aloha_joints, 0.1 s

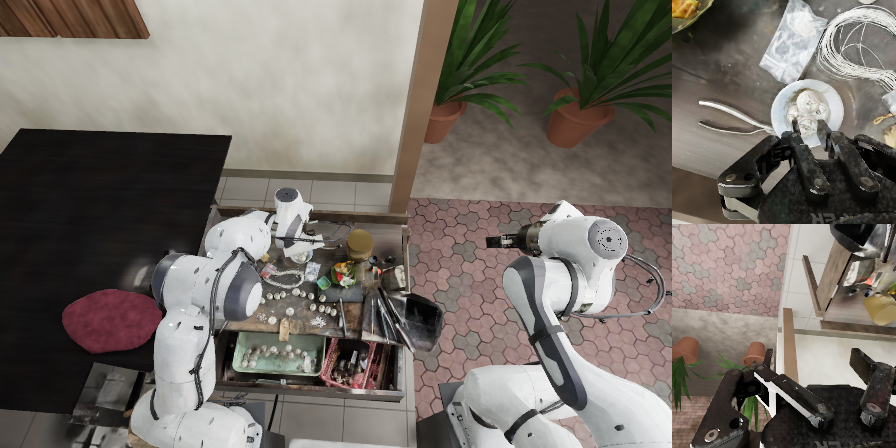R joints -5 -63 -6 -160 -1 126 -11, 349 -429 406, 49 1 -87, 0 100 1, 88. L joints -21 33 0 -110 0 144 -38, 584 142 37, 0 0 -100, -25 97 0, 27. Camera -85 38 1240, 54 -3 -84, -9 -100 -2
[-0.370, 0.578, -0.001, -1.925, -0.003, 2.512, -0.657, 0.31, -0.089, -1.103, -0.111, -2.787, -0.017, 2.199, -0.189, 1.00]

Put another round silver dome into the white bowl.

[-0.369, 0.580, -0.002, -1.920, -0.003, 2.509, -0.656, 0.46, -0.089, -1.103, -0.111, -2.787, -0.017, 2.199, -0.189, 1.00]
